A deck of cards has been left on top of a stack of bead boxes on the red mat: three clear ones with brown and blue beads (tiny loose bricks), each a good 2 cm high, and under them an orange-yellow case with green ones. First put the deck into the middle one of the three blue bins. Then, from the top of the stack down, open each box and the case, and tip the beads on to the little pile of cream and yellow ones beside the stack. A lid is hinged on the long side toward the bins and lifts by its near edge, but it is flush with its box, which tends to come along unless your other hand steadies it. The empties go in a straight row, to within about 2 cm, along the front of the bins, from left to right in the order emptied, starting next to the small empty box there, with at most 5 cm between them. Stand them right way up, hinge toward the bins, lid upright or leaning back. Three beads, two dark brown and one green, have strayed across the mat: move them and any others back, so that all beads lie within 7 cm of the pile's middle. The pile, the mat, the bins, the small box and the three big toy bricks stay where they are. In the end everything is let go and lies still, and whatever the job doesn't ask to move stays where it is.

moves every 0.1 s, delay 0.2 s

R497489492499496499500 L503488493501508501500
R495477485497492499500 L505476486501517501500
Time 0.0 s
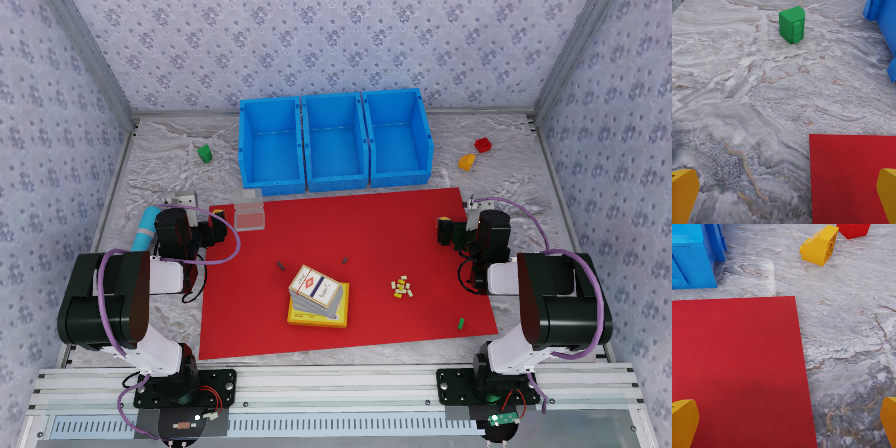C560 R574729386500552585600497502094 L415724391491548587599500510095

R488468476496488498500 L510469481502524502500
R482465472496485497500 L516469480502529502500
R483482477494487498500 L520487484499525502500
R479489476492487498500 L525496481496527502500
R476487474491486497500 L526493481497528502500
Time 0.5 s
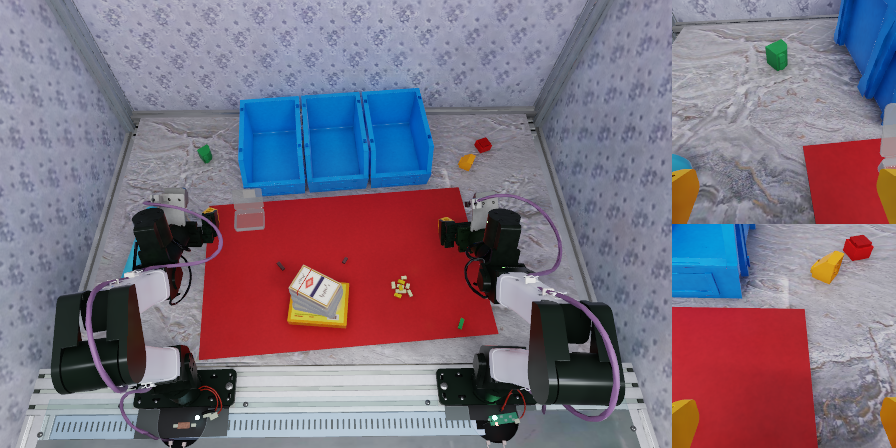C560 R572718379493552585599495511094 L416713386507544590600501492095

R479483481495488498500 L521488485500523502500
R475476481497487498500 L523482486502525502500
R472480477496487498500 L526480485503527502500
R475484480496488498500 L521480489504522501500
R475481479497488498500 L524478488505524501500
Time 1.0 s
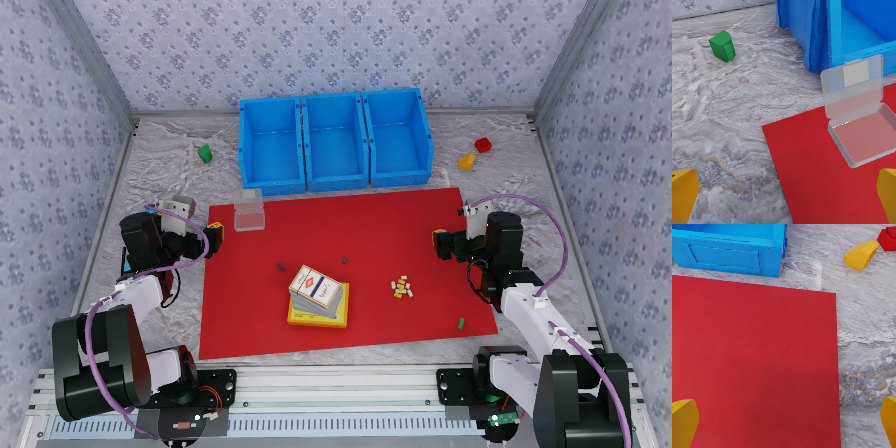C560 R564715370484560578597495524094 L423714379529549583594501467095

R473481477496488497500 L527479486504527501500
R477482481497490498500 L522480489504523501500
R476480480498490498500 L524479487505524501500
R476482477497490497500 L527481483505527501500
R480484481498492497500 L522483486505522501500
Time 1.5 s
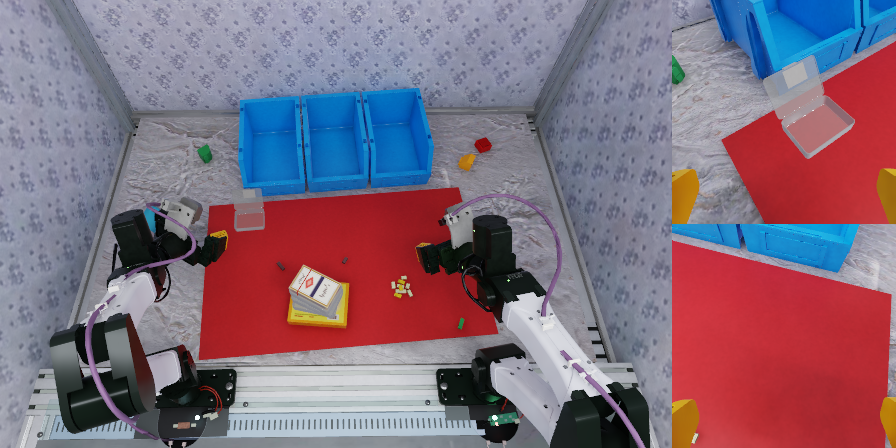C560 R554711363473564572592495538094 L430710375547548574584502445095

R479482481499493498500 L524483485505524500500
R478482480498493498500 L527485482504526500500
R482483484499495498500 L523485485504522500500
R481481483499495499500 L526488483503524499500
R479482482498495498500 L529492480501526499500
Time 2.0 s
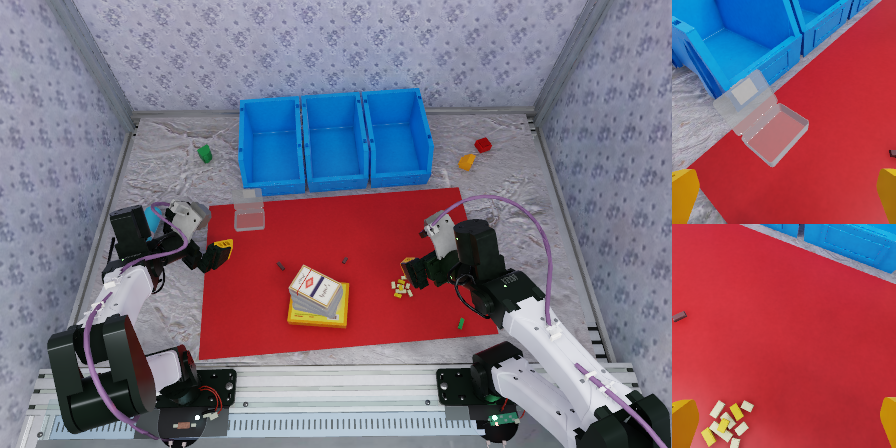C560 R542708354463568563583495555094 L437707370563547563568508427095

R482483485499496499500 L526493483501522498500
R480482485499496499500 L529492481501525498500
R479486483498496498500 L532493479501527497500
R482487487498497498500 L527492483501523497500
R479487487498496499500 L529493480501524497500
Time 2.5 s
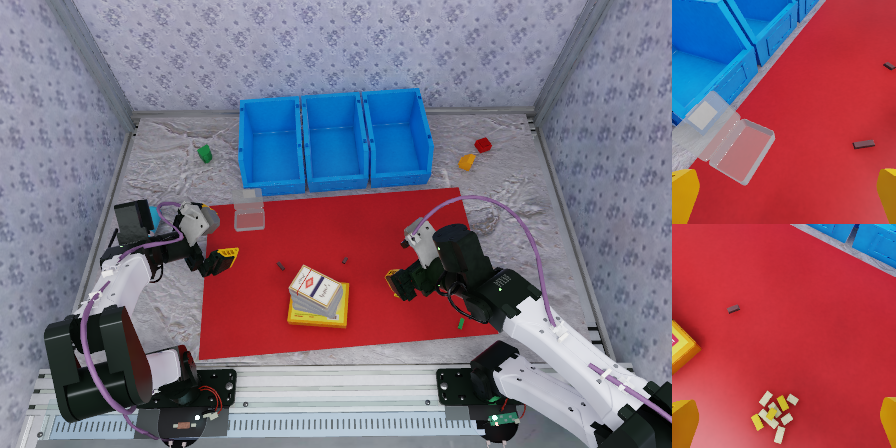C560 R532705346457571556576495564094 L444707366574548547548510413095

R477489486497496498500 L530493477501526497500
R481489489498497499500 L526492481500522496500
R477487488499496499495 L527493479500523496495
R475488488498496499495 L529493477500525496495
R479487491499497500500 L526492480499521495500
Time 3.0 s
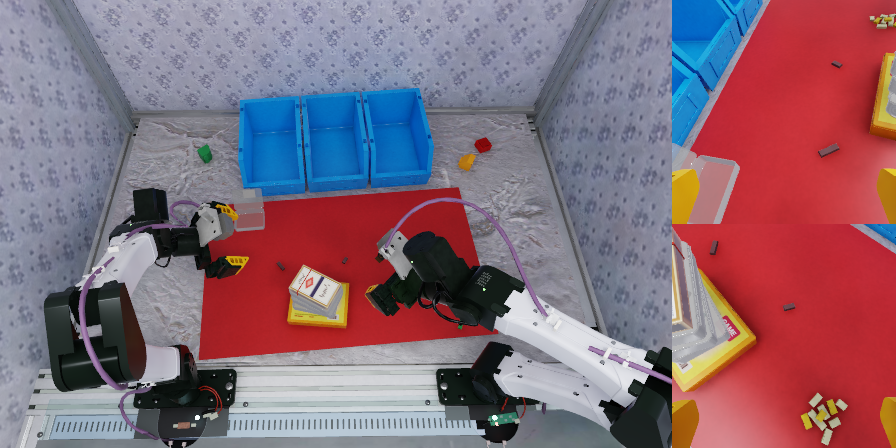C560 R522704340453575547568497573092 L451707361582550528525513404093

R475488491499496500500 L526493479498522495500
R472490490499495499500 L527494477498524495500
R475489492499495500500 L524493480498520495500
R475490494499496500500 L523494479497520495500
R476490497499496501500 L521493478497518495500
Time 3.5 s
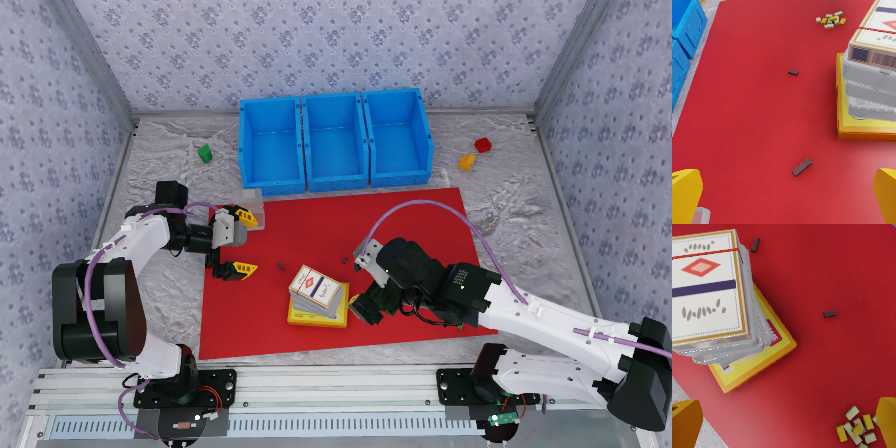C560 R510704333451578538559498581090 L460709356586552505496516401091

R471490495499495501500 L522493480496519495500
R478490497500496502500 L516493483496514495500
R480489499500496503500 L513493484495512495500
R480488502500497504500 L512493484495510496500
R478488503500496504500 L513494485495510496500
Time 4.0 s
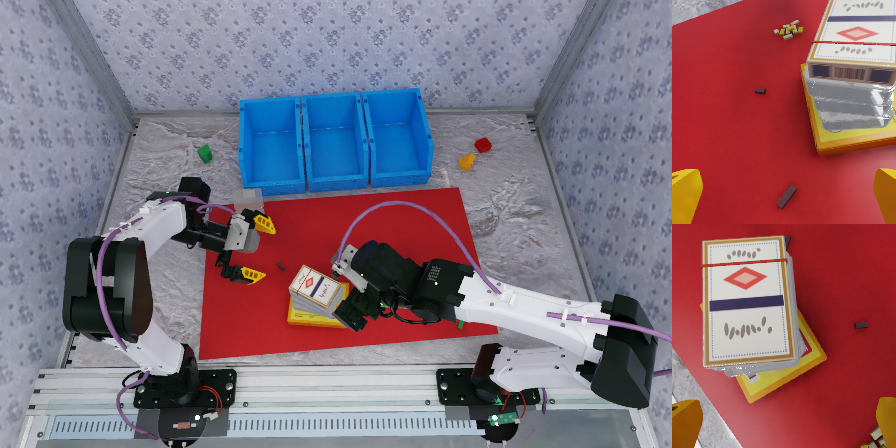C560 R505706332452581533555498584090 L465711353585552491480517404091

R479489502500496504500 L512494485494509496500
R479488501500495505500 L510494487494508497500
R479487501501495505500 L509494487494508497500
R479487502501494505500 L509493487494508497500
R479488502502494505500 L509494486493507498500
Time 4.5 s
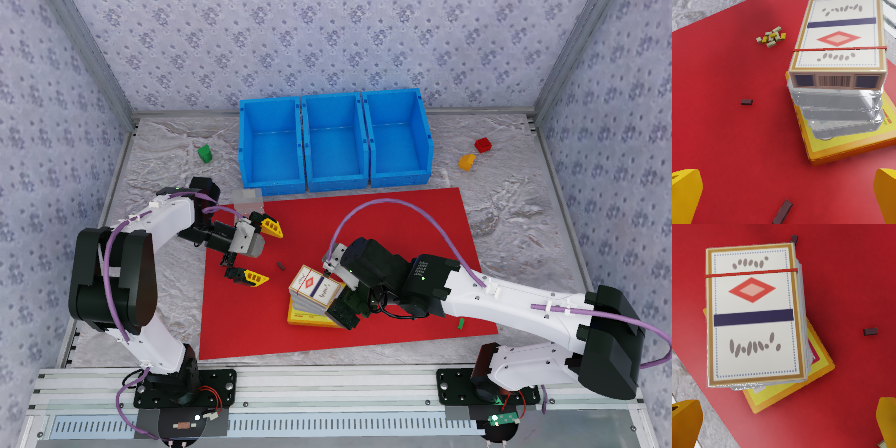C560 R501707332452583530553500585090 L468711351584551484470519406091

R482487501502495505500 L507494487493506498500
R485486501502496505500 L505494488493504498500
R487485501502496505500 L504494490492503498500
R487485501502496505500 L503493490492502499500
R488486501502497505500 L503493490492502499500
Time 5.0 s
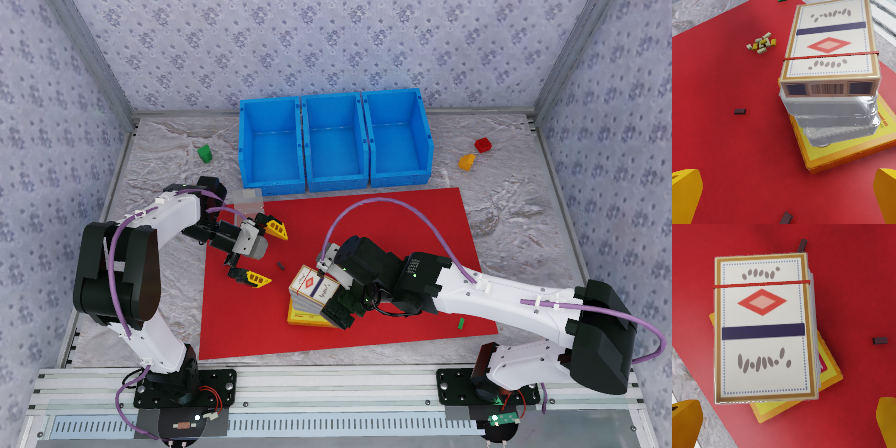C560 R499707333452583528551501586090 L469712350583551480466520408091

R488486501502497505500 L503493490492502499500
R490488501502497504500 L503494490493501499500
R493493500502498502500 L502495491493501499500
R497497500 L501496492495500498500
L501496495496500498500
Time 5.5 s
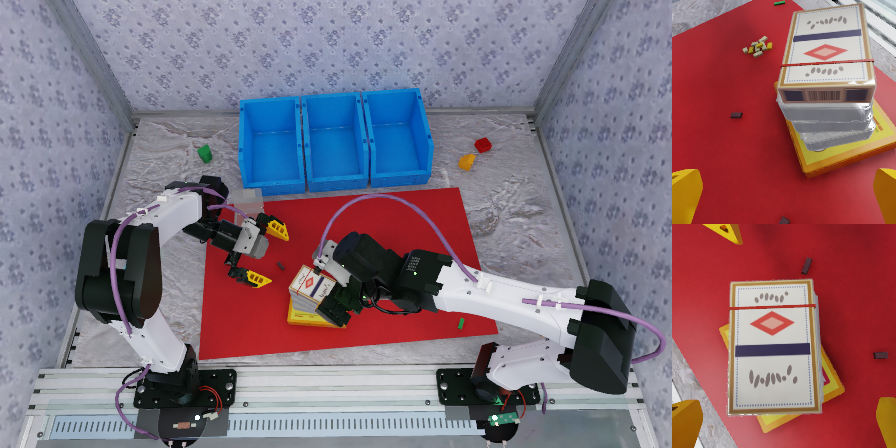C560 R496704333448580529549501587090 L470711348583551476464516408091

L501497498
L501498500
hold
L500499502
hold
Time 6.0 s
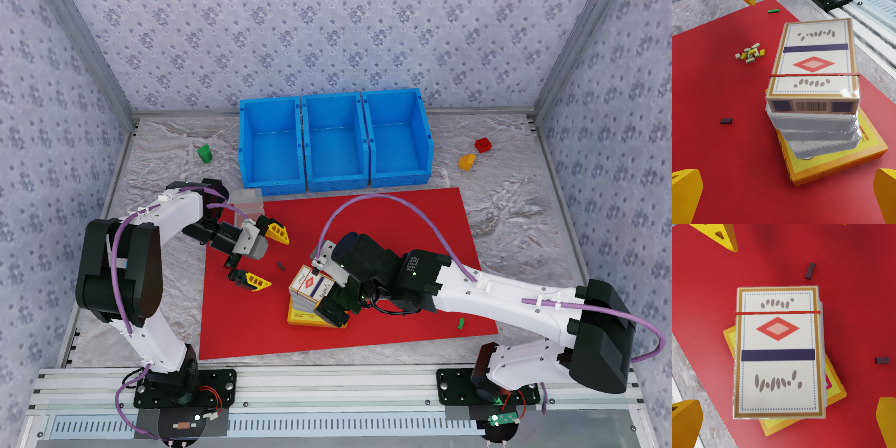C560 R495704333447580528548501588090 L470710347583549474464513408091

hold
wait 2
R493504502500500500495
R485506503500500500495
R482513504500500501494
R482516505
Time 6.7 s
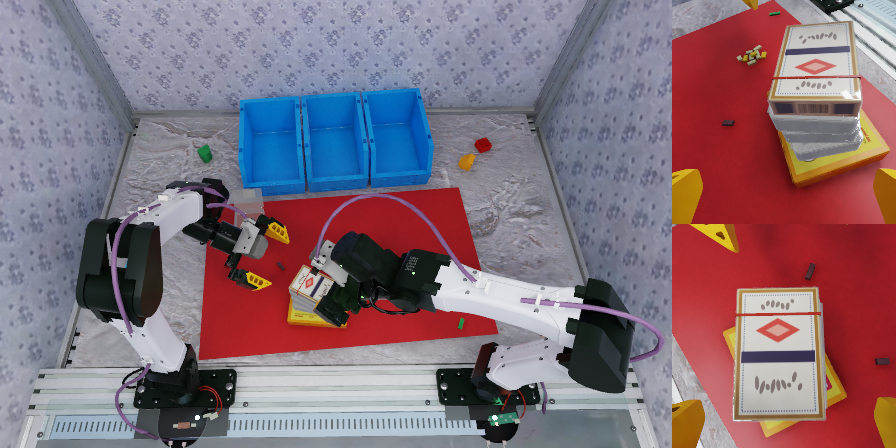C560 R493706333448581528548501588085 L470710347584548474464514408091

R487515505
R492516503
R496515501
R500515499
R502514498499501499495
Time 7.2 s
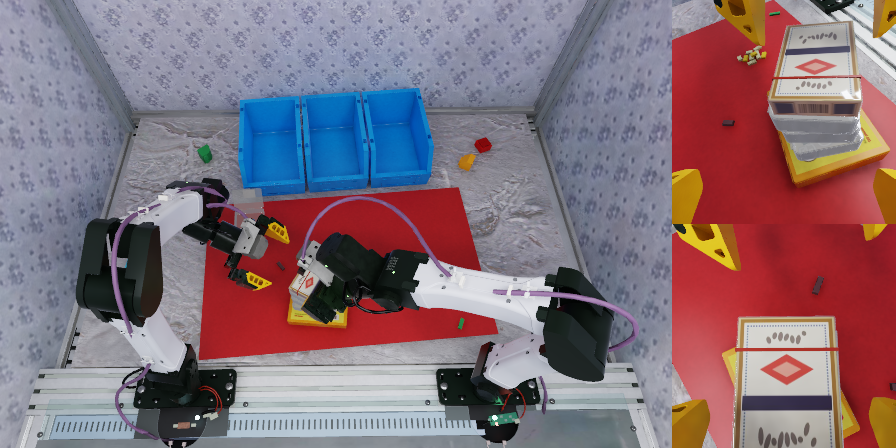C560 R488708335446579528547501588082 L470710347584548474464514408091

R504513498499501498495
R505513497498501498492
R506513497498501497492
R506513497498501498492
R505511497498501498492
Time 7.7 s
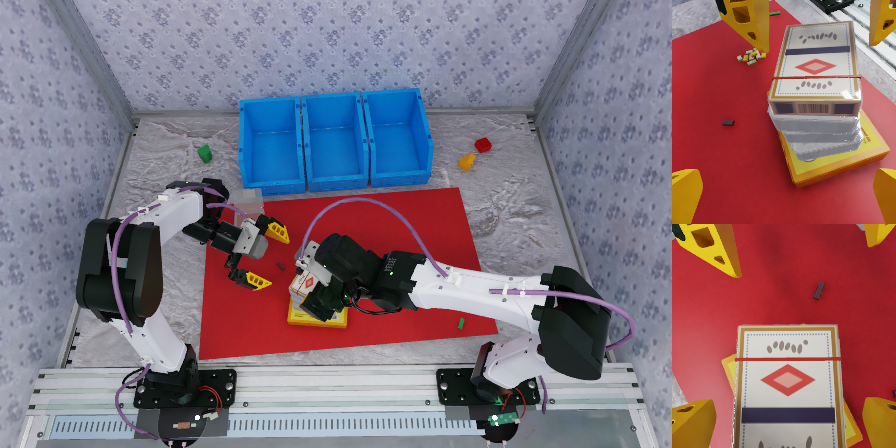C560 R488710335446579528547501588071 L470710347584548474464514408091

R503507498499501499492
R501502500499501500492
R500500500500501500492
R500500500500501500492
R500500500500501500492
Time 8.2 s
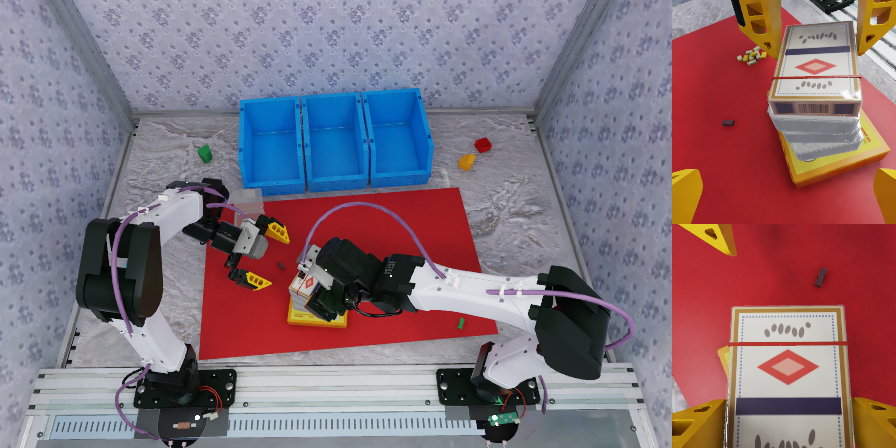C560 R489712335447580528547501588059 L470710347584548474464514408091

R500500500500501500495
R500500500500500500495
R500493500500500500506
R501486500
R500469503
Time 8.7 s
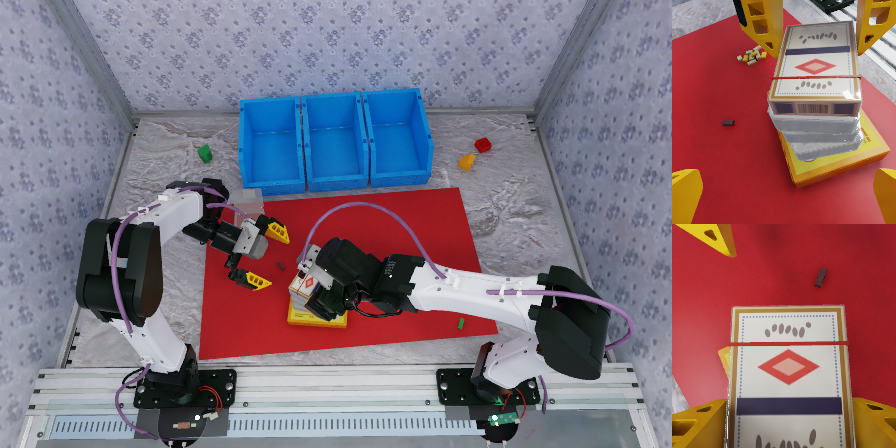C560 R489712335447580528548501588059 L470710347584548474464514408091

R500453506
R499456506
R502470505
R507488500
R508491499
R505489501
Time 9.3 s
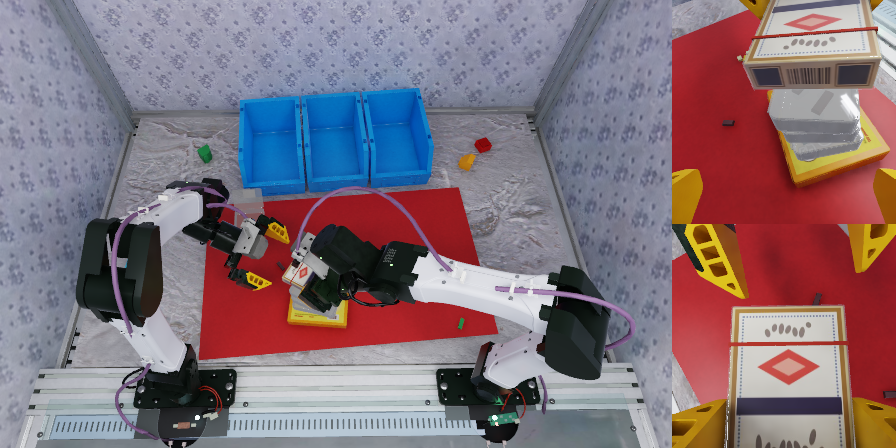C560 R487703335447580528548501588059 L470710347584548474464514408091

R503487502
R501486502
R500487501
R500490500
R500494499
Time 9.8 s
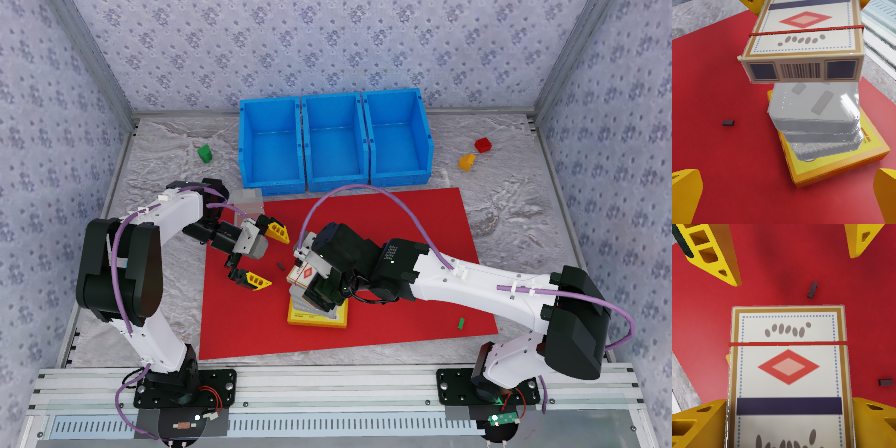C560 R488701336448581528549501587059 L470710347584548474464514408091

R500495500
R499497500
hold
hold
hold
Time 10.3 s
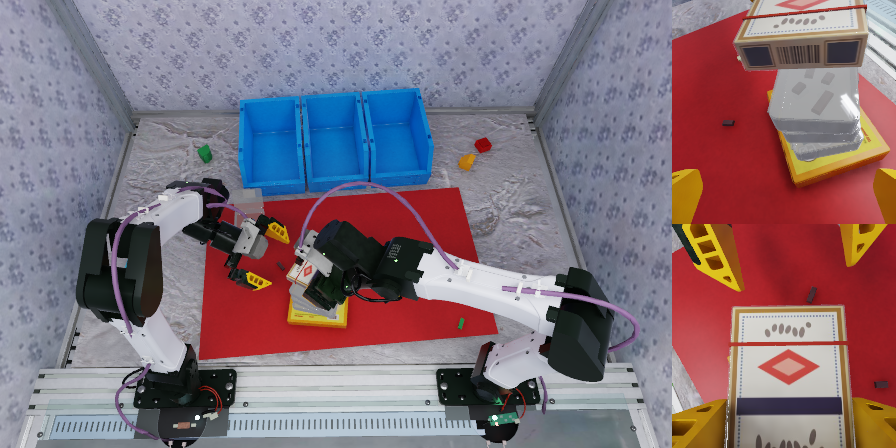C560 R489700336447580528548501588059 L470710347584548474464514408091

hold
R501499514501507500490
R502498528501513501490
R504498542501517501490
R505504548501519500490
R504511545500518498490
R503515545500518497490
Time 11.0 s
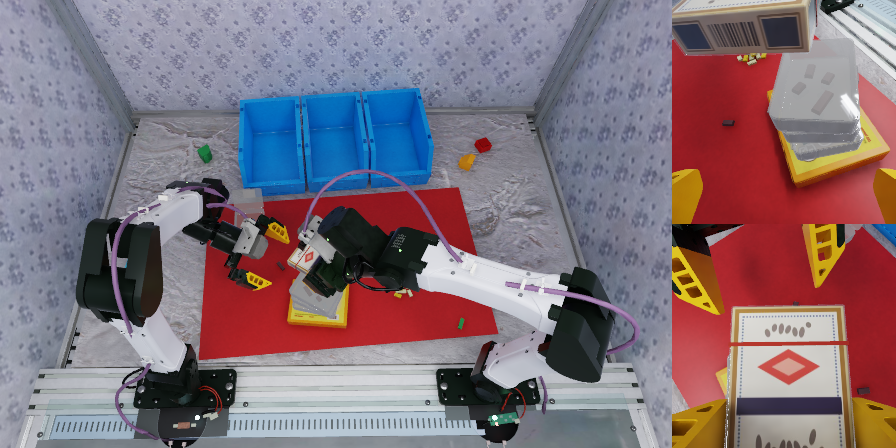C560 R490696345447578534556502583059 L470710347584548474464514408091

R502513547500518498490
R502511546501518499490
R503511548501518499490
R503512549501519499490
R502512547501518499490
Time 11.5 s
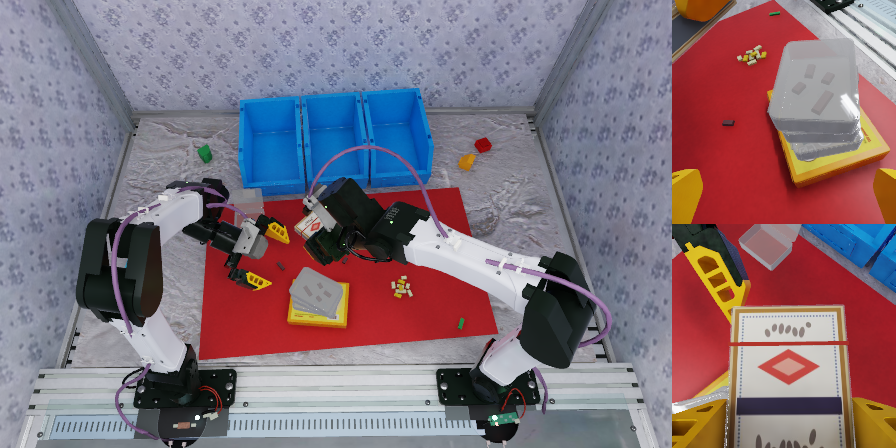C560 R491697360455579542570501572059 L470710347584548474464514408091

R504514548502519499490
R504515549502519499490
R504515547502518500490
R504516550502519500490
R504516551502520500490
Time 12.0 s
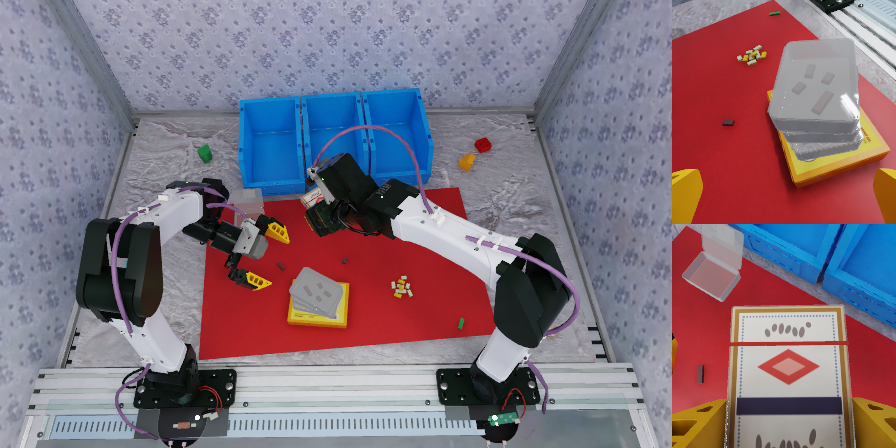C560 R493698377463578550581501558059 L470710347584548474464514408091

R503516548502519500490
R505518548502519499490
R507520549501520499490
R506521546501519499490
R509525546500520498490
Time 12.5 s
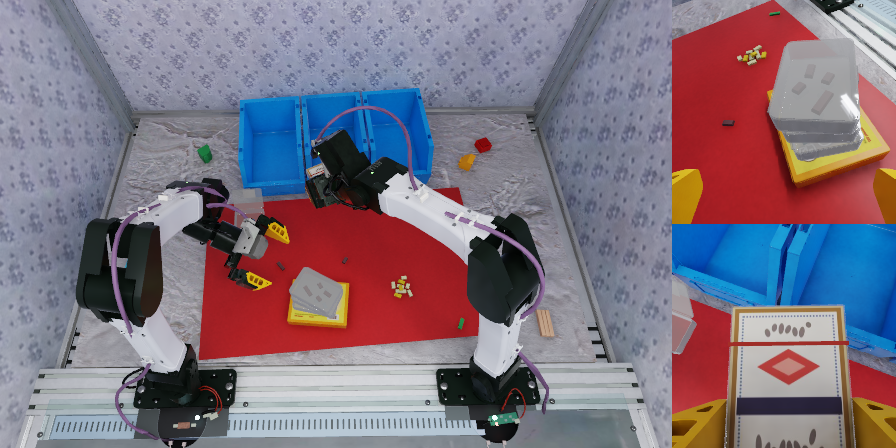C560 R493698395472576559591502541059 L470710347584548474464514408091

R510529545499520497490
R510529541499519497490
R512534541498520496490
R513537541497521496490
R512537538497520496490
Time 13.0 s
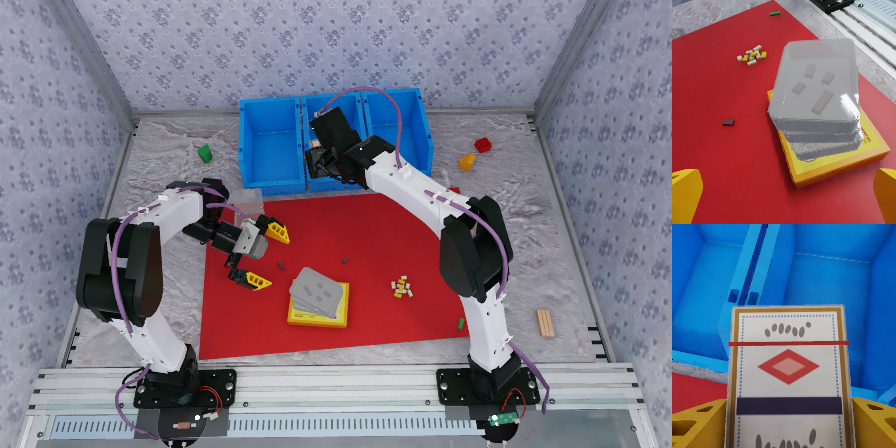C560 R494700410479574564596504526059 L470710347584548474464514408091

R512543537497515495490
R513548535496511494490
R511548532496508494490
R510557522493507494490
R509565510490505494490
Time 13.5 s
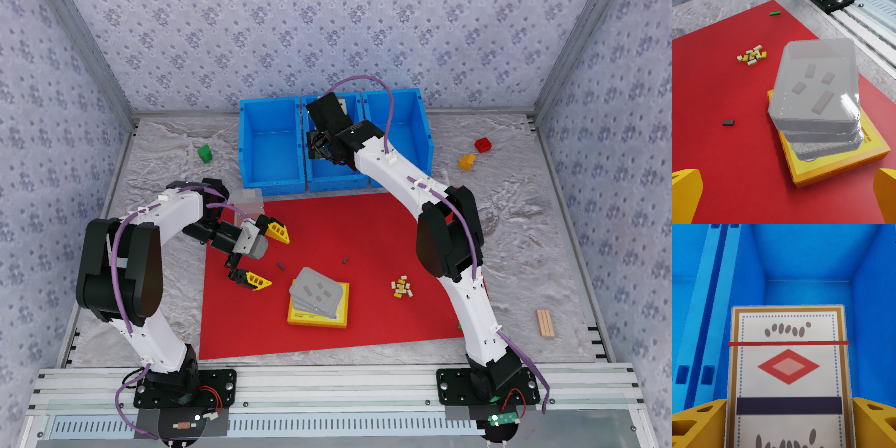C560 R495706427487573567599505514059 L470710347584548474464514408091

R506569502490504494490
R504572499490503495490
R503567498492503496490
R503565498494503497490
R503560499496503498490
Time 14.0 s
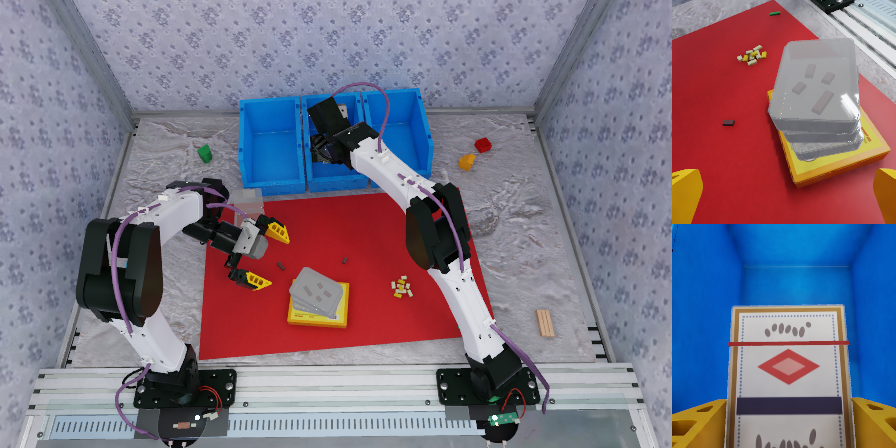C560 R496719429491578562599502512059 L470710347584548474464514408091

R502555501497503498490
R502546502498503499514
R502539502498503499509
R503537501497503499505
R503538498496503498500
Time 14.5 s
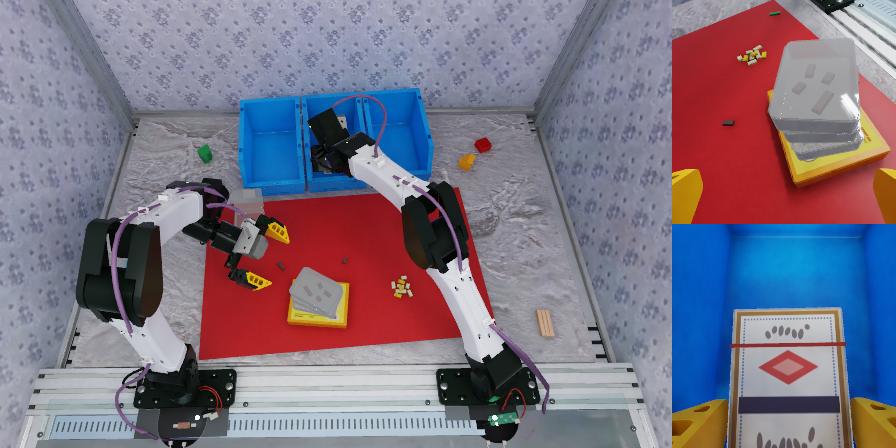C560 R496724429491578562599502512069 L470710347584548474464514408091

R504539497495503497500
R504539497495503497500
R505537496495503497500
R505522496496503497500
R503500498498502498500
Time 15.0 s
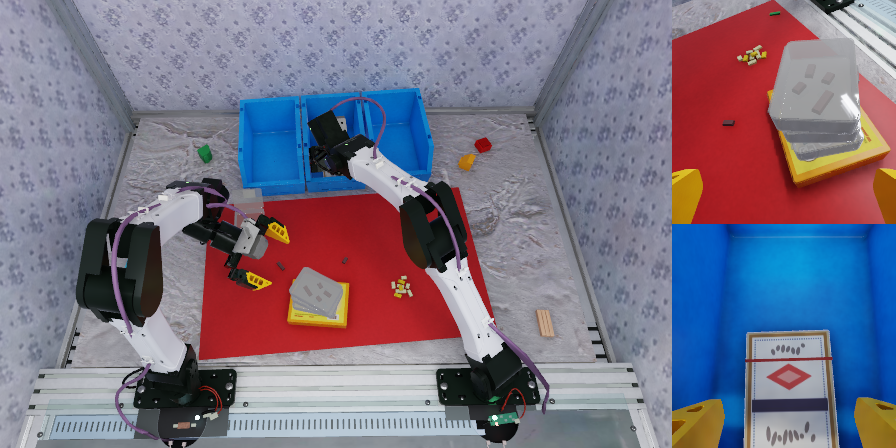C560 R496730429492579561599502511067 L470710347584548474464514408091

R502480498499501498494
R502468498499501498494
R502456498503501499483
R503452496505501498486
R506448491507501498490
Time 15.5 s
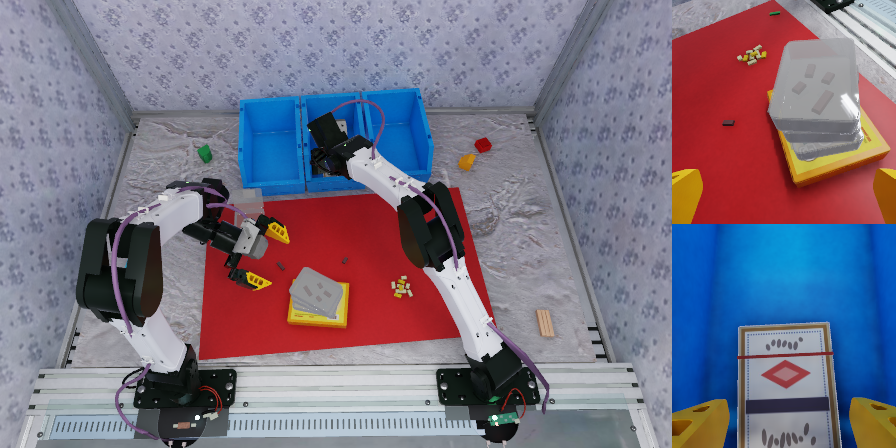C560 R495727430492579561599503510056 L470710347584548474464514408091

R507434490511501498500
R507426490514501500500
R503418486518500501500
R499429489516500502500
R498432485517499501500
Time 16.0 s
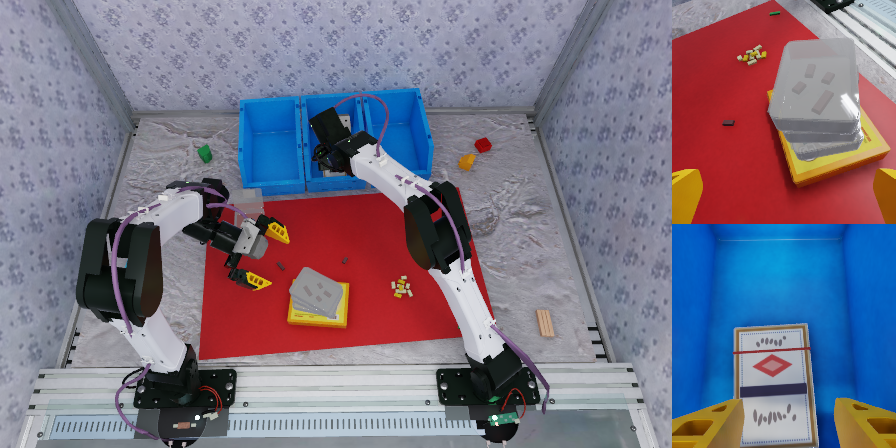C560 R499719427495577564600500508046 L470710347584548474464514408091

R498437486517499501500
R501443474514496502508
R500441467514492503508
R499441465513489504505
R497442463513487506505
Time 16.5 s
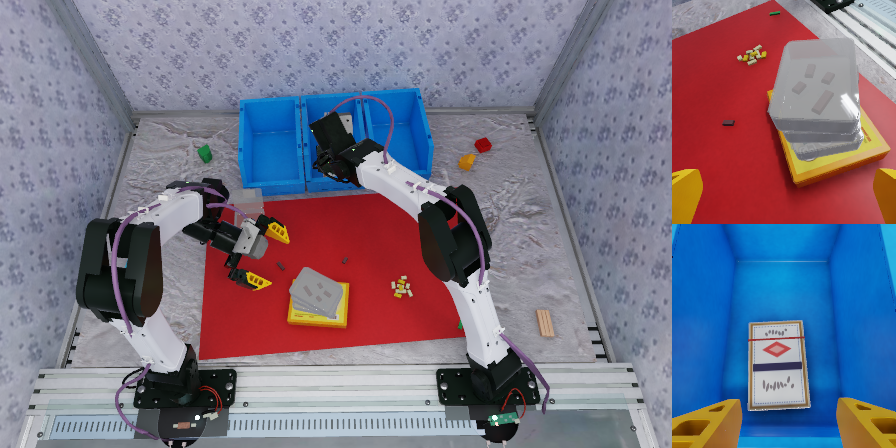C560 R500711417493572569599500511053 L470710347584548474464514408091

R495446462513485507505
R494453461511485507500
R493456459511484507505
R492457458511483507505
R494459458510483507500
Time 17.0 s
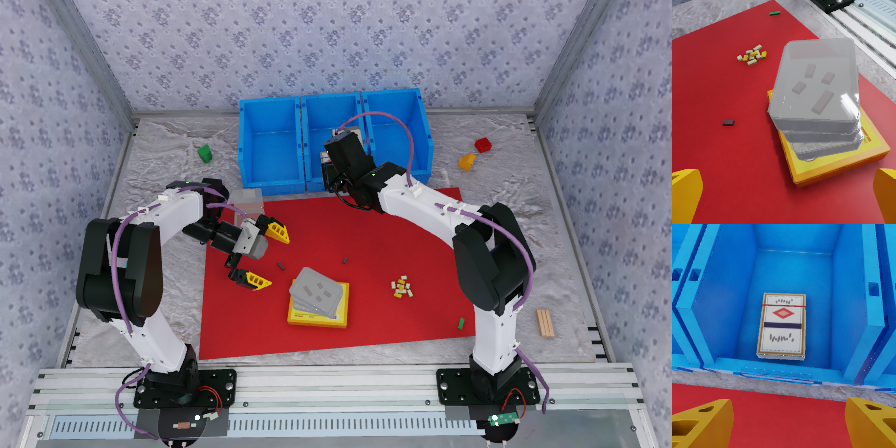C560 R502704402482567572597502523060 L470710347584548474464514408091

R494460458510483507505
R494462457510483508505
R495465457510483507500
R495467456510483507506
R495468455510483507506
